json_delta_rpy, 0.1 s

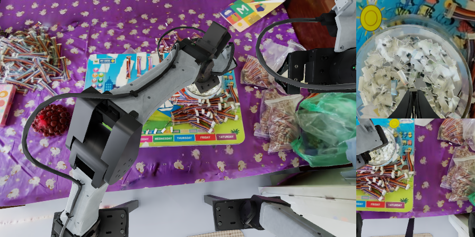R 278 -274 301, 46 2 -89, 1 -100 -1, 98. L 423 -134 64, 34 -29 -89, -89 -42 -20, 6. Camera 91 -6 612, 33 -5 -94, -6 -100 3

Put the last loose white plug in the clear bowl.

{"left": {"position": {"x": 0.4, "y": -0.2, "z": -0.6}, "rotation": {"roll": 0.2, "pitch": -0.1, "yaw": 0.0}, "grip": 0.19}}
